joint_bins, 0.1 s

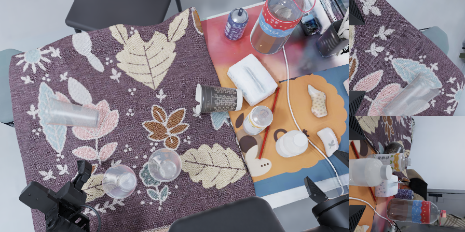R joints 18 -87 80 -97 22 -77 -90, 144 -366 110, 91 37 -18, 37 -93 0, 108. L joints -27 96 -84 -150 97 -31 60, 317 316 65, 57 14 -81, 45 -88 17, 108. Camera 159 40 1030, 23 -7 -97, -30 -95 0

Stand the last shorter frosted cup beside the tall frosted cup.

128 128 128 128 128 128 128 254 115 119 143 137 165 137 134 255
